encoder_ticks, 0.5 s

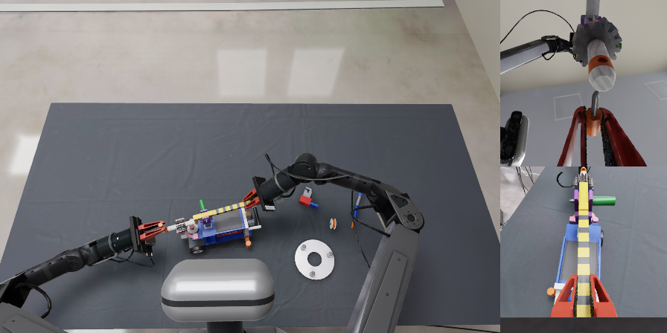R joints 36 145 -78 26 -55 133, 427 -44 229, -18 68 -71, 97 26 1, 14. L joints -1 116 -71 -118 49 -28, 358 207 236, 25 -93 27, 97 26 -1, 12. Camera 65 -30 1208, 45 -3 -89, -3 -100 2
2463,3700,1163,2341,1424,3562,14,2031,3367,1244,706,2606,1725,12

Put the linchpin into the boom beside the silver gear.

2463,3700,1163,2341,1424,3562,0,2032,3374,1237,710,2607,1730,0
